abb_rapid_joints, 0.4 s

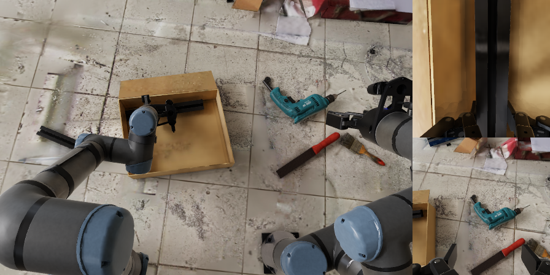R joints -72 -54 -111 -77 81 15, 378 -388 427, 50 1 -87, 1 -100 0, 88. L joints -99 -108 -130 -8 98 73, 520 153 34, 42 7 -91, -89 -15 -42, 41. Camera 151 2 1069, 25 -6 -97, -1 -100 6
T_ROB_R: MoveAbsJ [-71.7,-53.7,-110.7,-77.0,81.4,15.3], vmax, fine, tool0;
T_ROB_R: g_MoveTo 87.6;
T_ROB_L: MoveAbsJ [-98.8,-107.9,-129.6,-8.4,97.8,73.2], vmax, fine, tool0;
T_ROB_L: g_MoveTo 41.2;

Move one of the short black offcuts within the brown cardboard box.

T_ROB_L: MoveAbsJ [-98.6,-108.3,-129.9,-7.8,97.6,73.3], vmax, fine, tool0;
T_ROB_L: g_MoveTo 56.2;
